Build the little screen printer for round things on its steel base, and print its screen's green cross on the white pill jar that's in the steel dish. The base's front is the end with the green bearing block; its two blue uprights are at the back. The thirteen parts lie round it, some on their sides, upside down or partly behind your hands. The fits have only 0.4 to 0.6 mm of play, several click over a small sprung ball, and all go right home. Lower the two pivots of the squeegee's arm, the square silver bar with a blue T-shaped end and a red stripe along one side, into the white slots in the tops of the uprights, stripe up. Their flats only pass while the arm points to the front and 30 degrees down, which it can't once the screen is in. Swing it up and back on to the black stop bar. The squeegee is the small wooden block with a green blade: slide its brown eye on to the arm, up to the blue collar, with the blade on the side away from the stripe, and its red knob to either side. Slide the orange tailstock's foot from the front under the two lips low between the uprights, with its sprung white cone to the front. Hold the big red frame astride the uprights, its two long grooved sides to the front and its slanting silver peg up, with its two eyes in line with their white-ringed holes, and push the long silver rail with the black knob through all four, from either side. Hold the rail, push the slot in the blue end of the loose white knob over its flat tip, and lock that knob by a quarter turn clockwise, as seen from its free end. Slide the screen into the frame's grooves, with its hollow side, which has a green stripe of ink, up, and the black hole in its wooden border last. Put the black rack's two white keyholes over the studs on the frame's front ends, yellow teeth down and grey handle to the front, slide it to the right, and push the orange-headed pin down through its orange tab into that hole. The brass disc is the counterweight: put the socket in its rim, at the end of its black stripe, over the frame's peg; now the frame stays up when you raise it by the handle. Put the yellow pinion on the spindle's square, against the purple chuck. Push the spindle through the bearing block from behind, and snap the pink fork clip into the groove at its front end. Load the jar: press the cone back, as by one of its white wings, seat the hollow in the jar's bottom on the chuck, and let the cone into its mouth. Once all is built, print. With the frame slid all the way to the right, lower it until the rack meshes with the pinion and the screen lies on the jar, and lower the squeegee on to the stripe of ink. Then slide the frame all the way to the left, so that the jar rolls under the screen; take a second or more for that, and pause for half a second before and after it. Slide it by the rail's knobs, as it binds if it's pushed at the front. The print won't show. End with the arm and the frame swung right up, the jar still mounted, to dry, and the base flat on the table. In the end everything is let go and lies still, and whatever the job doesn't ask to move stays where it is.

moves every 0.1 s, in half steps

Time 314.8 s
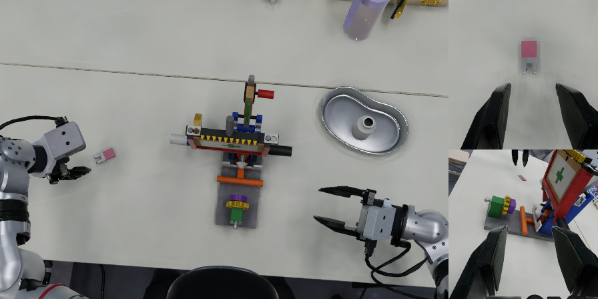C573 R538698289406521527519468593042e580665243 L434721313547585523544500410042e425675260

R542496502463524524500
R540496502463522524500
R540496500463522526500
R540496500461522526500
R538498500461522524500
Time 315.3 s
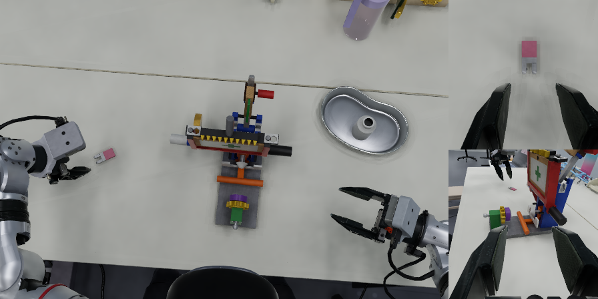C573 R546696289407510536536498593042e580663241 L434721313547585523544500410042e425675260

R538498500461522524500 Le498488500
R528502499473516515500 Le498488500
R526502499475514515500
R524504497475514515500 L500506498
R524504497475514513500
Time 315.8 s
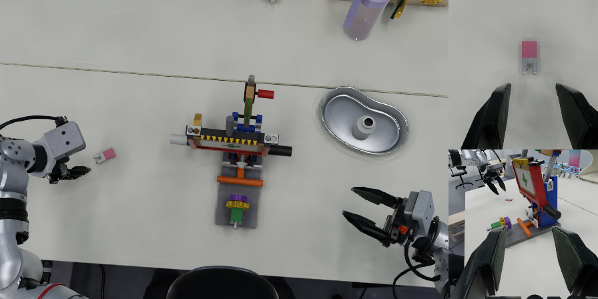C573 R550694289410504544544521587042e580662239 L434721313547585523544500410042e425674260

R524504497473514513500
R526504497471516515500
R524506497473514515500
R520502499473516517500
R516494503471516519500
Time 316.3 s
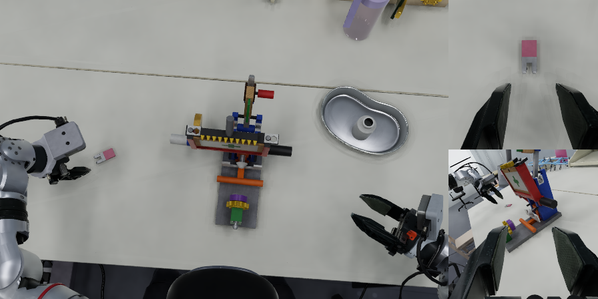C573 R554697287415503553549546574042e580661236 L434721313547585523544500410042e425674260

R508486510483510513500
R503478518500504506500
R503488512
R506502502
R508506500
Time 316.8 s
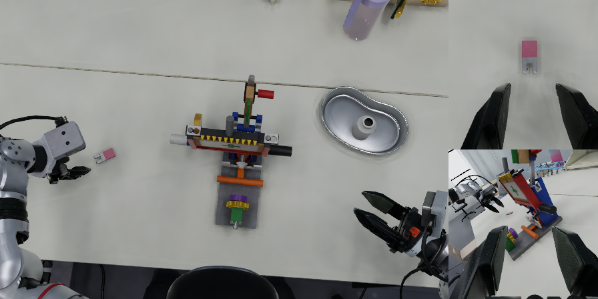C573 R554693289417500555548550572042e581661233 L434721313547585523544500410042e425674260

R508508500
R506506500
R504504500
R502504498
hold
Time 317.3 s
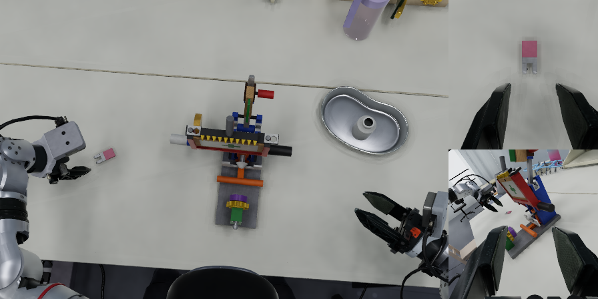C573 R555694289417501556549551571042e581661233 L434721313547585523544500410042e425674260

hold
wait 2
L506512504
L512524509
L517532513
L517536511500500500500
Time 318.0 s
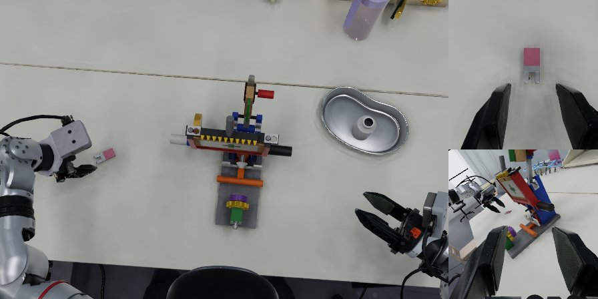C573 R555694289417501556549551571042e581661233 L437725315548584524544500410042e427676261

L512532507
L510526503
L506520502
L506516500
L504514500
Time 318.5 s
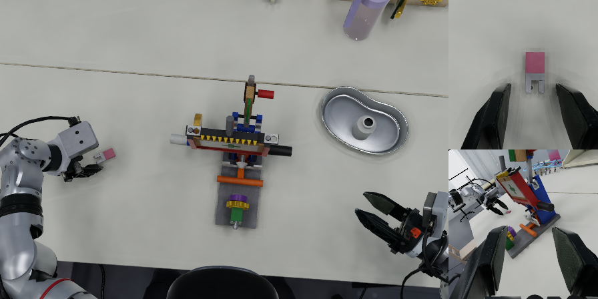C573 R555694289417501556549551571042e581661233 L438729316548584525545500411042e428678263

L506510500
L504508500
L504506500
L504506498500502502460
L504506498500502502460
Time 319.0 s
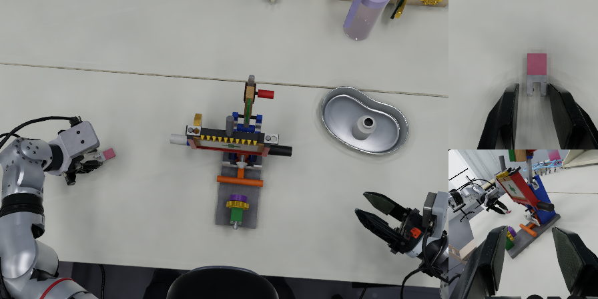C573 R555694289417501556549551571042e581661233 L439729317548584525545501411022e429679263

L504504496498502502473
L500504496498500500484
L500504496498500500484
L498504498498500502484
L498496498
L498488498
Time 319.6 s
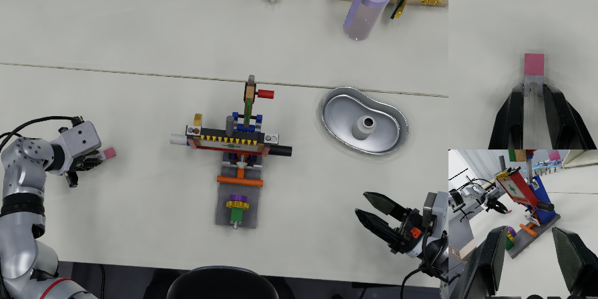C573 R555694289417501556549551571042e581661233 L439729317547585524545501410017e428678263

L500468498
L500446500
L504456502
L510472505504502494490
L508486506504500494490
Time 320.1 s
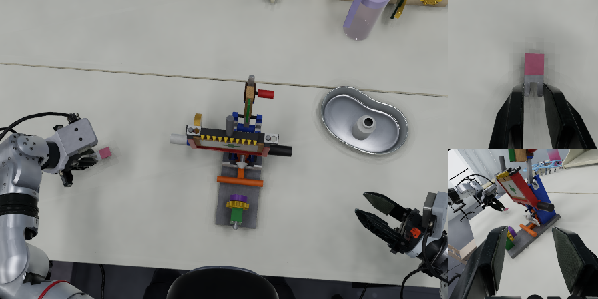C573 R555694289417501556549551571042e581661233 L438724315545586522544500410017e427675262

L504486508504500496490
L504486508504500496490
L504488508504500496490
L504492504
L502494504
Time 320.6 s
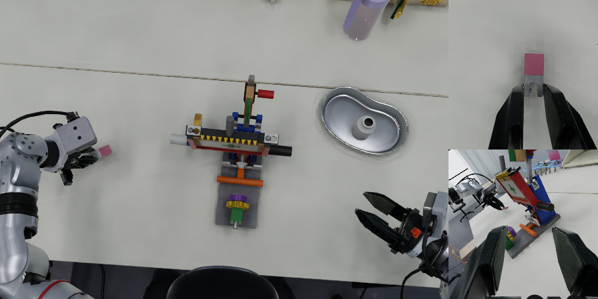C573 R555694289417501556549551571042e581661233 L439723316547585523544500410017e427675262

L502496502
hold
hold
R486486503506500500500 L504490496506498496490
R470474504510502501500 L506480492511498489490
R444468509518504503500 L521472479517496483490
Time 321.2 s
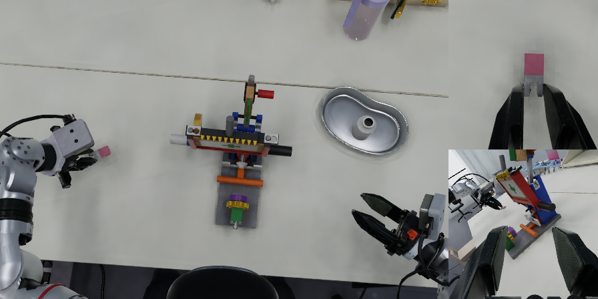C573 R552694289419501558551550570042e580660233 L438721314549582527546502411017e425674258

R425468516524504503500 L535466474521494477490
R423474516524502503500 L543462476521496477490
R421484512520502503494 L553460479525496475490
R419488512520502503494 L557460477527494475490
R422492508516500501500e499558488 L557462475525496475490
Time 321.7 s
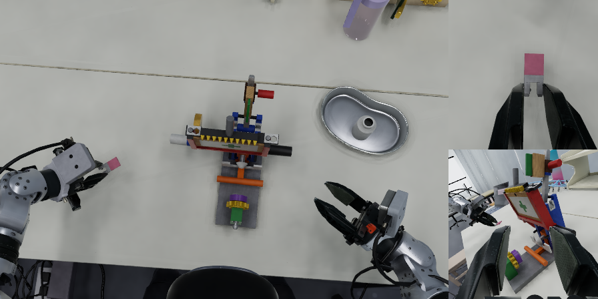C573 R536690292421490561553540575037e581666231 L446716307559570541551507414017e419669246

R420498506514500501493e496566492 L563456481527496473490
R416496508516500499493 L563458483529494473490
R420494508518500499500 L559462483527494477490
R422498510514500499493 L563460485527494475490
R419496516514502499493 L567460485527494475490
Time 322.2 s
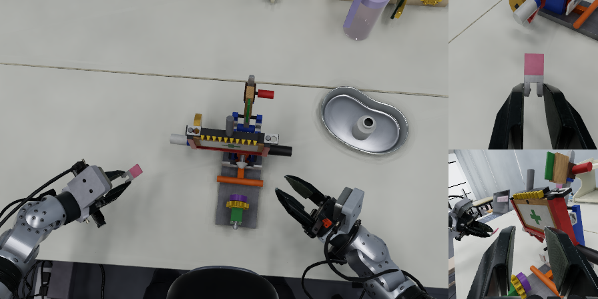C573 R520689296423483562555531577026e578680233 L458709302567550555557513419017e418664239

R423494516514500499500 L563466485523494477490
R450498505508498500500 L567468485525494477490
R478498497 L573472482525494477490e499552476
R490496495 L565482479519496479490
R492494494 L565486481517496483490
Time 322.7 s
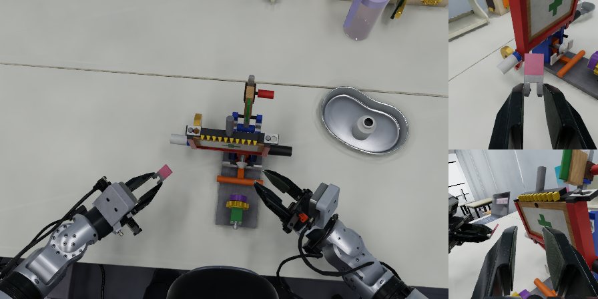C573 R514689298424481562556528578024e576687236 L473702300571526566564516425016e419671236

R492492494 L571486484519494481490
R492492494 L567490483517496483490
R492492496 L569494484517496483490
R494494498 L575492486517496481490
R498496498 L572492488517496483490
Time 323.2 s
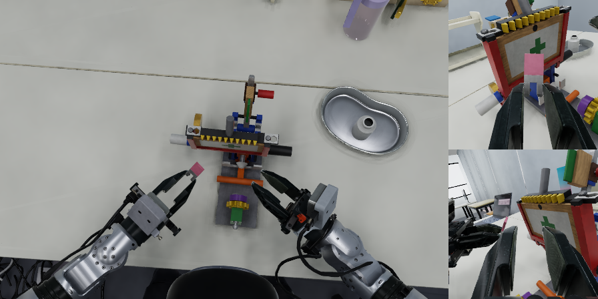C573 R513689297423480561555528579024e575687236 L488696300569502572571517432016e424687236

L566496489515498485490
L560496491513498487490
L556496493513498487490
L546500492511498489490
L532502490508500494490
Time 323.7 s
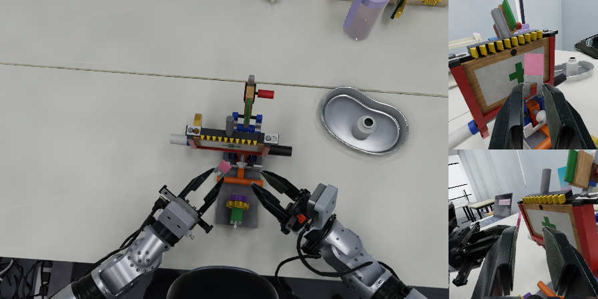C573 R512688297423480560555528579024e575687236 L498695301566487574575517436016e432699239

L528498491508500492490
L528494493507500490490
L528494493509500490490
L526496491510500492490
L526496491509500490490
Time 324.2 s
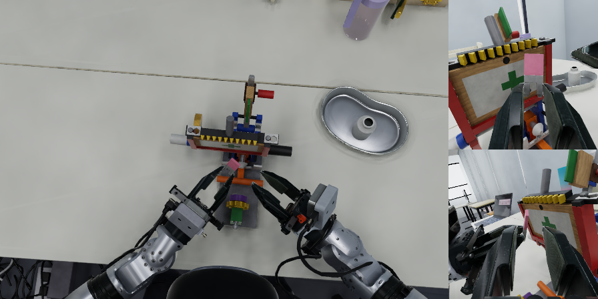C573 R512688297423480560555528579024e575687236 L502694302563479575578517439016e437703240

L526494491507500490490
L526494491507502490490
L519496487506502494490
L515498487502504496490
L513498485
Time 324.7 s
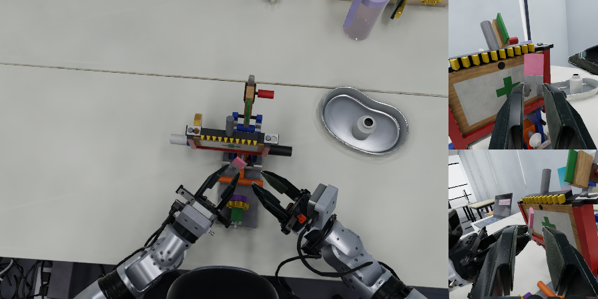C573 R513688297423480560555528579024e575687236 L504693302561474575579517441016e440705241

L511496485
L511496485
L511496485
L509500490
L506500494
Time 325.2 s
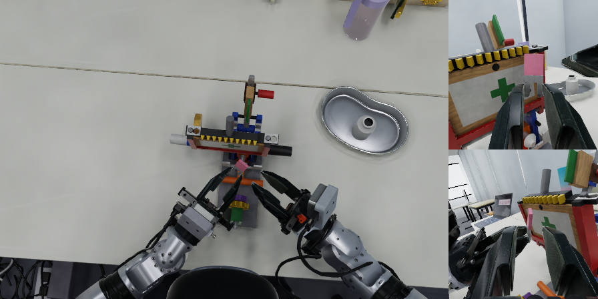C573 R513688297423480560555528579024e575687236 L506693301562473574578516440016e441705240

L504500496
hold
hold
hold
hold
R489498511
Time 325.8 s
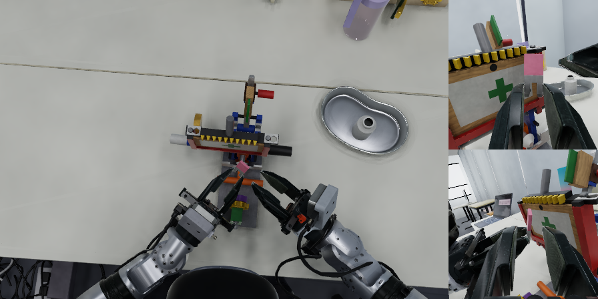C573 R512688297423480560555528579024e575687236 L506693300562473573578516439016e441705240

R477496519
R479500517
R483508515
R483506515
R481502515
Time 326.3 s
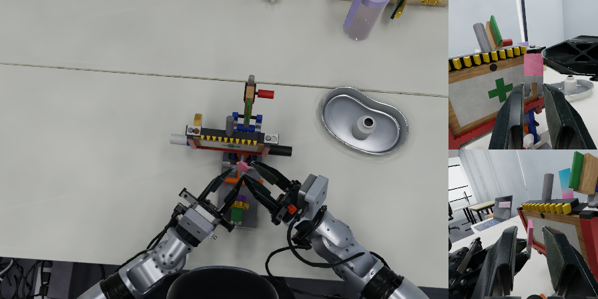C573 R508687301423479560554528579024e573690240 L506693300562473573578516439016e441705240

R485504511
R487504511
R485502511
R486502509
R488504507
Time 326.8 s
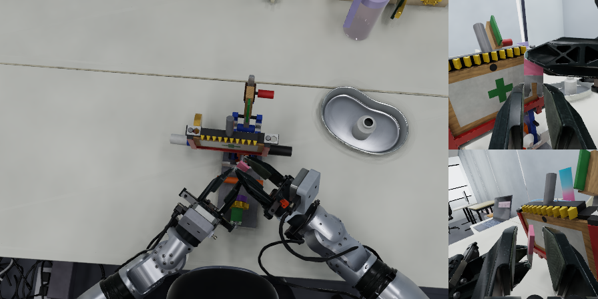C573 R506687303423479560555528579024e572691243 L506693300562473573578516439016e441705240

R490502506
R490502506
R492502506
R494502504
R496502502
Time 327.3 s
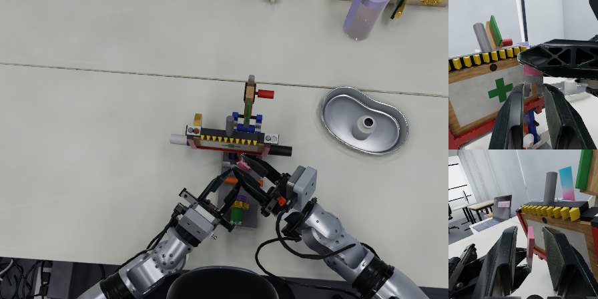C573 R505687304423480561555528579024e571692244 L506693300562473573578516439016e441705240

R496502502500498500475
R496502500500498500475
R496500500500498500489
hold
hold
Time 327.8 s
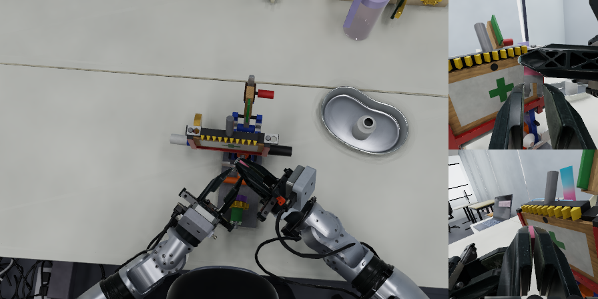C573 R504687304423480560554528579003e571692244 L506693301562473574578515440016e441705240

hold
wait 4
L500500500502500500514
L500500500502500500514
L500500500500500500511
hold
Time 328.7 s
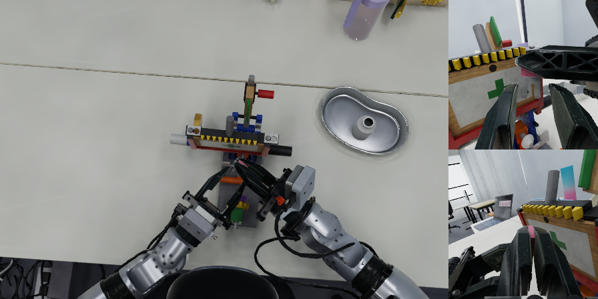C573 R504687304422480560554528579004e571692244 L506693300563473573578516439029e441705240

hold
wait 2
L496500498
L494500494
L492502492
L492502492
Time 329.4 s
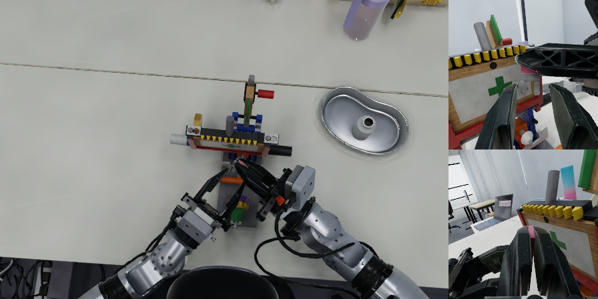C573 R504687304422480560554528579004e571692244 L505693299562473573578515439029e440705239

L485504485
L481504479
L479504477
L487498487
L490498491
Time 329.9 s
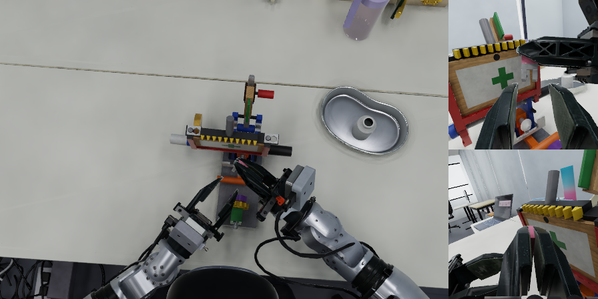C573 R504687304422480560554528579004e571692244 L502695296562474574578514439029e438703235

L490498491
L487502487
L487500487
L487500487
L490500491
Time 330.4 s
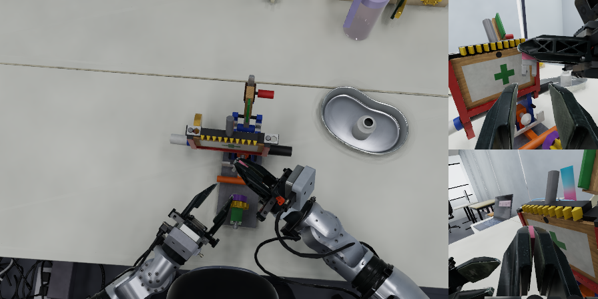C573 R504687304422480560554528579004e571692244 L500696293562473574578514439029e436702233

L492500494
L496500498
L496502498
hold
hold
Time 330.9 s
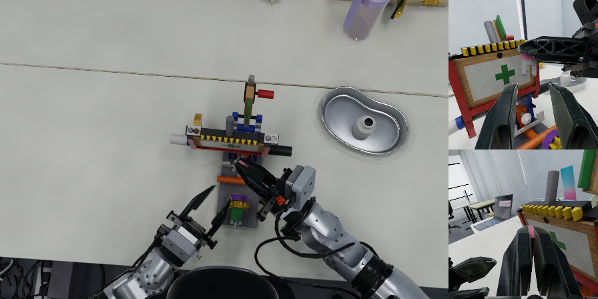C573 R504687304422480560554528579004e571691244 L500695293562473573578515439029e435702232

hold
hold
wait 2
R500492496502494494497 L494502496494504498500
R498484492503490490497 L490502491488508497500
R489494479503480482497 L477502487476514493500
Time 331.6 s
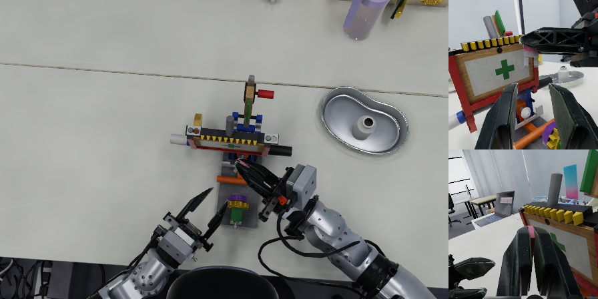C573 R504686303419483556552524582004e572689245 L498697291565477572576514436029e433699232

R484508467505472478497 L469502486468518492500
R482530459505468474497 L463502490463522490500
R480544453507468472497 L464500492461522488500
R480556451506468470497 L462498496461520488500
R483562451506468468497 L460498498461520490500
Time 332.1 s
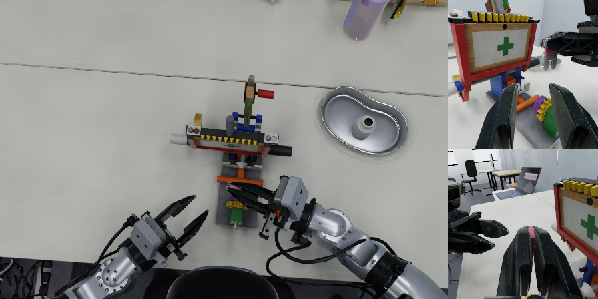C573 R500692293407497535535511593004e574685246 L490699288576494565564492424029e423686232

R486564453506468468497 L458498500461520490500
R486566455506468468497 L458498502461520490500
R492570460508468470497 L456498504463518488500
R496572464506468470497 L454500506463518490500
R499550478503480480497 L454500506464518492500
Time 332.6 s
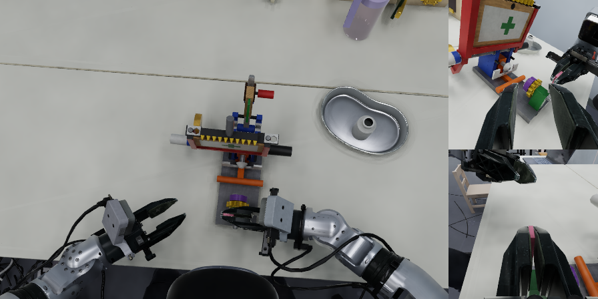C573 R498705285402516514515501599004e574685247 L482699287586506551550469420029e419672236

R499526490501490490496 L454502506462518492500
R500510496 L454502506462518492500
R498504500 L454500506464518494500
L456500506464518494500
L460500506466516496500
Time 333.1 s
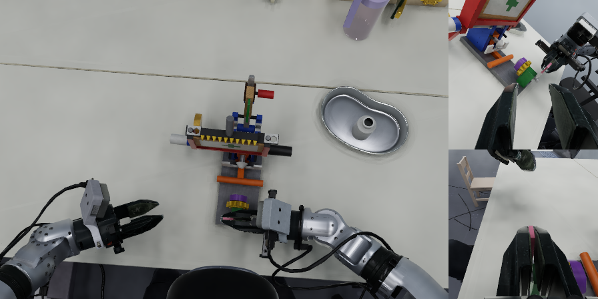C573 R498708283402519510510499599004e573686248 L473701286594515531534442426029e418663240

L468500508476510497500
L472500507478508497500
L474498507480508497500
L476498507480508497500
L478500505482506497500
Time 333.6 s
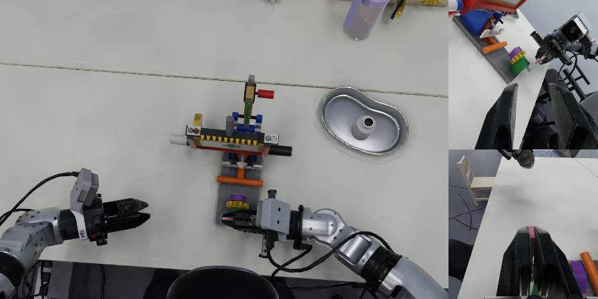C573 R498708283402520510510500599004e573686248 L468701286597516520526430433029e419664242

L478500505478510497500
L476500503474514497500
L478502505476512499500
L484504503484504501500
L490500504494500500500
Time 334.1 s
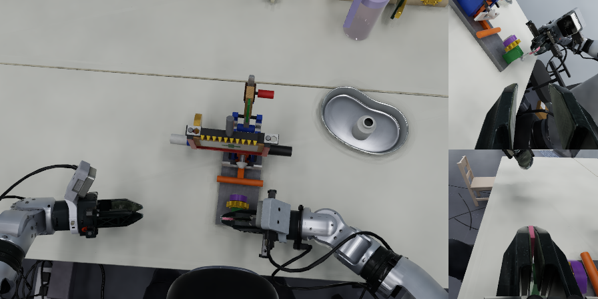C573 R498708283402520510510500599004e573686248 L466702285598517508519420443029e419668245

L492496506
L494494508
L495492510
L496492508
L498494506
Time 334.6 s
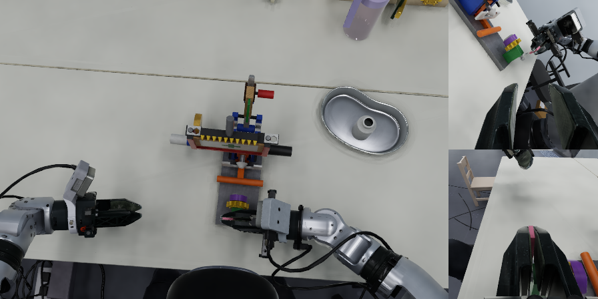C573 R498708283402520510510500599004e573686248 L465702285598517508519420443029e419668245

L498494504
L500496504
hold
hold
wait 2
R498502500498500492497
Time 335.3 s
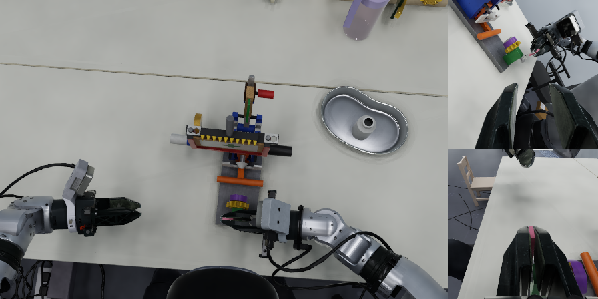C573 R498708284403520510510500599004e573685248 L465701286598517509519420442029e419668245

R496504500497498486496
R496506498495496480496
R496508498493498480496
R498506496493500486496
R500504496496500494497
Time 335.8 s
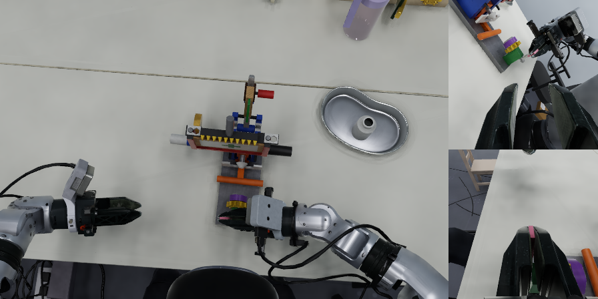C573 R497709284406532507508500600004e573683251 L465701286598517509519420442029e419668245

hold
hold
hold
R502500500500502498496
R502504500500502494497
R502506498
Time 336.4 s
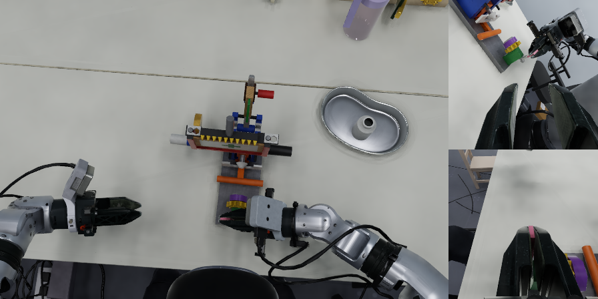C573 R497710283406535508509500600004e574683251 L465701286598517509519420442029e419668245

R502508498
R502508498
R504508500
R504510500
R504510500
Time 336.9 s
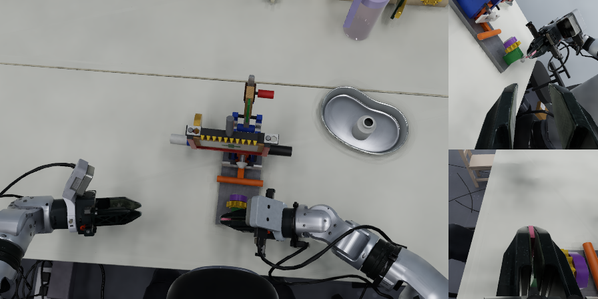C573 R498711284407535508509501600004e574683251 L465701286598517509519420442029e419668245

R506514498
R508518498500500498497
R510520497
R508520498500500496497
R510522497
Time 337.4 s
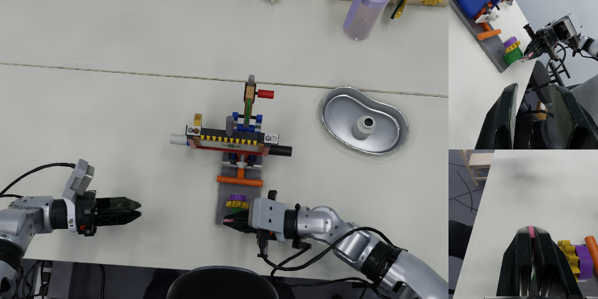C573 R499713283407535508509500600004e574683250 L465701286598517509519420442029e419668245

R512524497498502494496
R508516498
R508516498
R508516498
R508514498496502496496
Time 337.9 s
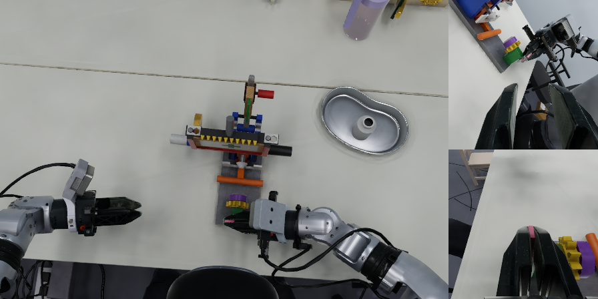C573 R499714283407535509509500600004e574684250 L465701286598517509519420442029e419668245

R506514498496502496496
R502508500498500498496
R498500500500500500496
hold
hold
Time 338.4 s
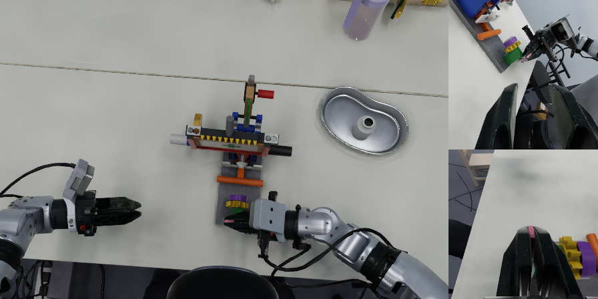C573 R499714283407535508509500600004e573684250 L465701286598517509519420442029e419668245

hold
hold
R500500498500500500516 L496488502506496500500
R500500500500500500516 L492474506512492499500
R506494500500500502511 L485470517522486499500
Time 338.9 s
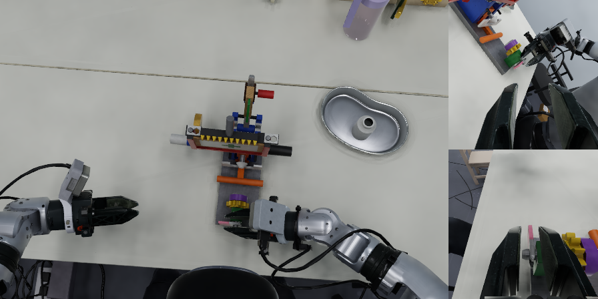C573 R500715283407536508510501600017e574683249 L464699287598517513521423440029e419666244

R512486501 L481470527530482496500
R534476498 L476478533532478496500
R550466495 L472480535534478496500
R562466507504514508500 L472484535534478498500
R565468521506526510500 L472488533534478498500
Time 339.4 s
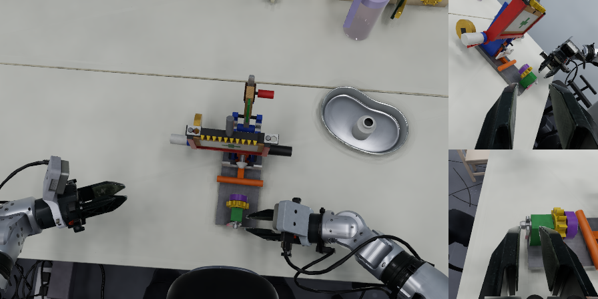C573 R511713283408538513515501599018e578677244 L459695293595509531529437428029e419665242

R543474522506522510500 L481494523522486499500e497524486
R546478534506524510500 L483494519520486499500e499526484
R556484539506528508500 L483496515520486503500
R562488541506528506500 L485494515522488503500
R562486545508528506507 L492496508516494503500
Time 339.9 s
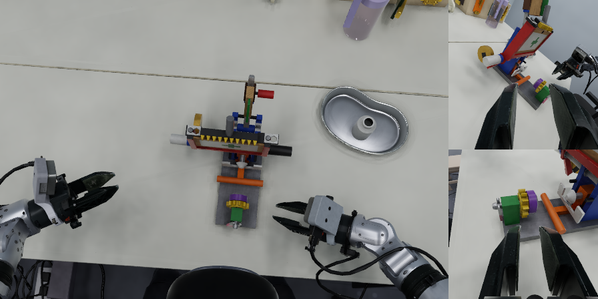C573 R523711289411534531533500594019e580673239 L455694297591501542537447423029e418669239

R567488549508530508507 L496500504506498502500
R566490547506528506500
R569490549506530506507
R573490550506530506507 L500504496e500512492
R573492548506530506500 L502504496e499512490
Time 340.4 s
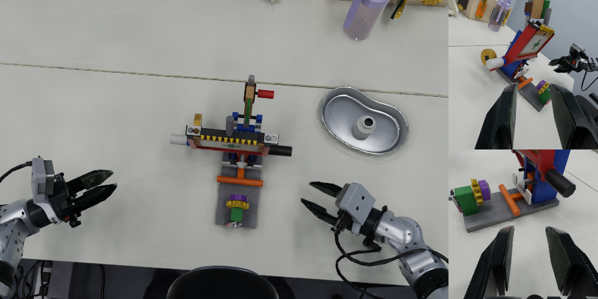C573 R537711298419531550552499585030e580673238 L455694298590501543537449423029e418671239

R575492548506530506507
R577492550506532504506
R575492548506530504500
R575492550508530504507
R577490554508532504507
